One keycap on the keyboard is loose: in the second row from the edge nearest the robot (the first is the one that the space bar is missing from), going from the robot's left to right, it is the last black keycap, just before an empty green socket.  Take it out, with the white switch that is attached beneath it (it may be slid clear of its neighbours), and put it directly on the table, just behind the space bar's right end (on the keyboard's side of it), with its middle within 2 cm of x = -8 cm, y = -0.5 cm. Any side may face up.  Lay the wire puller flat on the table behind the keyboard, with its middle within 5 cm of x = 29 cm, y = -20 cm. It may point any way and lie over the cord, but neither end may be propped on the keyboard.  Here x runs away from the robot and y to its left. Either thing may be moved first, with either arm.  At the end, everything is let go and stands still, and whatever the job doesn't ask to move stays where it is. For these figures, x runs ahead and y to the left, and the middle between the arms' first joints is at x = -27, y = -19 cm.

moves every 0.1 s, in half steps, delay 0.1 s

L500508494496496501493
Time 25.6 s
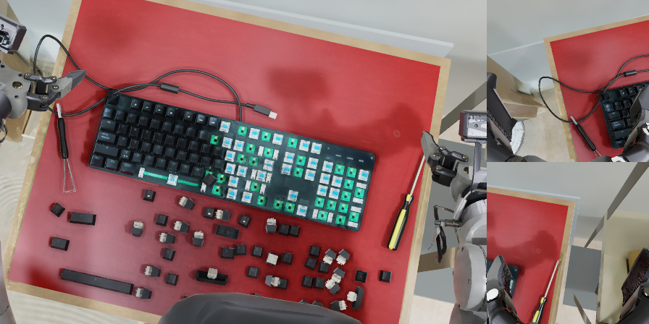C581 R580767303504557582600501494121e569762180 L437760331536556574590499457121e428758215

L499516490490492501493
L502532479484486501481
L503540474478480502485
L505548467474476504474e501500483
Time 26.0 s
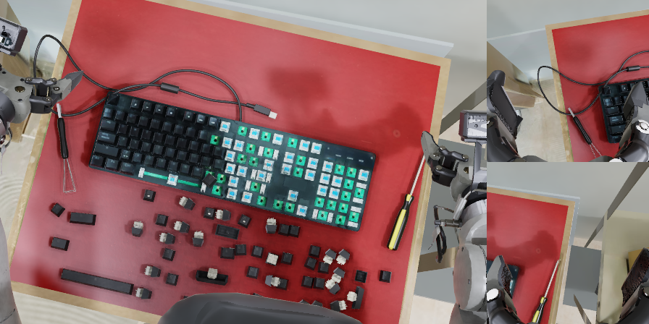C581 R580767303504557582600501494121e569762180 L436765329529563572594497465105e429758214

L505546467474476504482e495500485
L504552463473478506472
L504550465472476504481
L507544467471476502472
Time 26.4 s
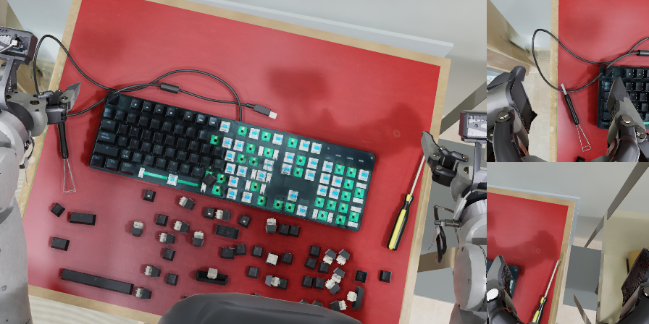C581 R580767303504557582600501494121e569762180 L436775322514577562599495484073e430758212

L506538471474476504481e500500513
L506534477474476504472e378476523
L502534479472476504482
L490554459474484510489e330436533
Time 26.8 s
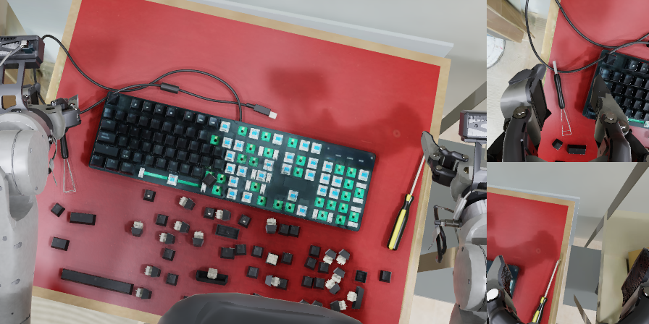C581 R580767303504557582600501494121e569762180 L438782317505588548600492505039e422756214

L487572443476486511500e426464503
L498560451481490506500
L501538466487492504500
L498516486494496502500
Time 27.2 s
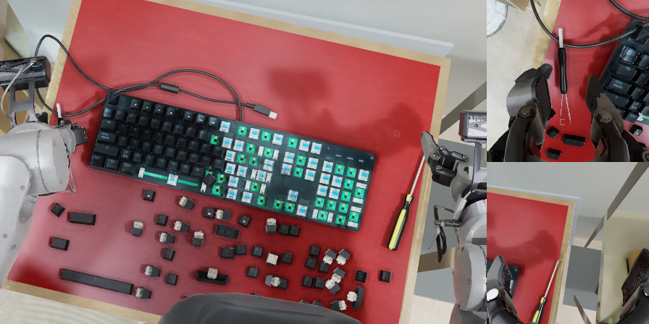C581 R580767303504557582600501494121e569762180 L437793308496594535599498516033e403749217

L498506494
hold
hold
hold
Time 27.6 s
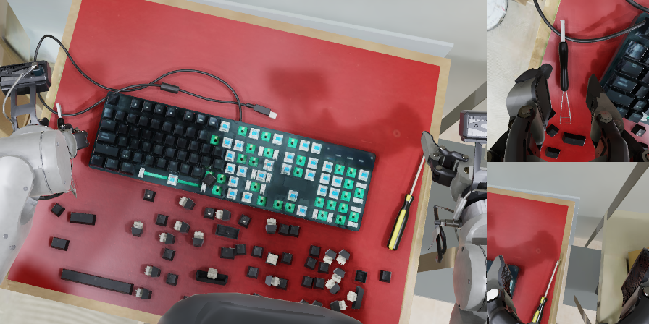C581 R580767303504557582600501494121e569762180 L436794307496594533599499517033e401748218

hold
L495512506
L491524513
L489534512
L491534511e486490508
L496530507e480486510
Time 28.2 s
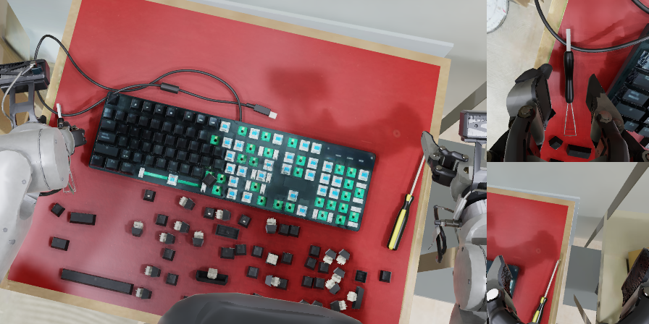C581 R580767303504557582600501494121e569762180 L435799309496594533599498517033e402748217

L495526504
L501514502501502502492
L502506499500502500492
L504502499500500500484
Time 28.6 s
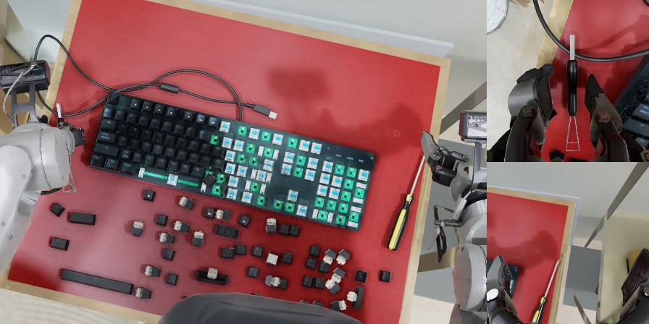C581 R580767303504557582600501494121e569762180 L434803310495594534599499516028e400747218

L502500499500500500484
L502500499500500500487
L504500499500500500490
L502500499500500500492
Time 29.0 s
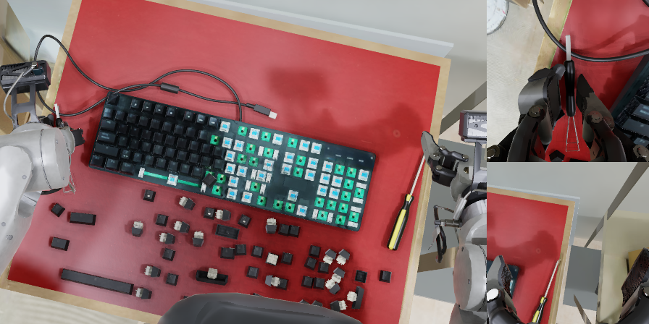C581 R580767303504557582600501494121e569762180 L434803310495594534599499516011e400747218

L502500499500500500492
L502502499500500500495
L502502499
L504488499
L504478499
L502460501e474478518
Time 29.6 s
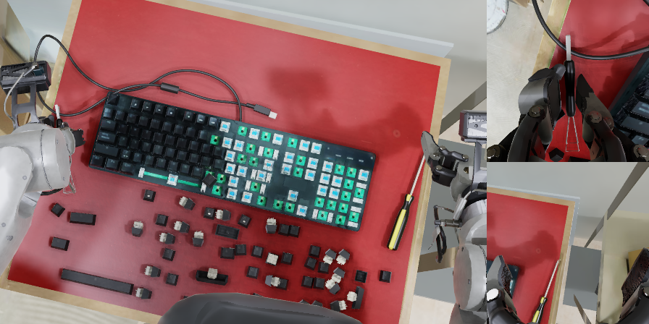C581 R580767303504557582600501494121e569762180 L434802309495594533599499516010e399746219

L499448504e467472524
L499446504
L502452501
L503472503
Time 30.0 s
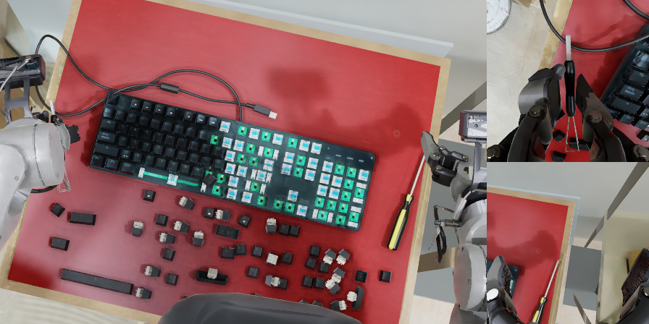C581 R580767303504557582600501494121e569762180 L434793309495594533599500516010e394742222

L502488506e488488510
Le492490507
hold
hold
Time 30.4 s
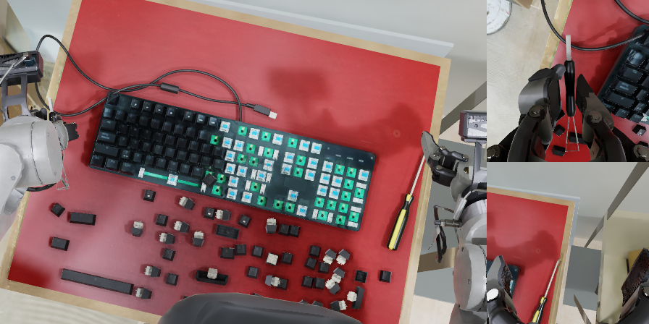C581 R580767303504557582600501494121e569762180 L434791309495594534599499516010e393740223

hold
L516496506500506500490
L529494508500512500490
L552492514499522498490
L572490518499528498491e505488553
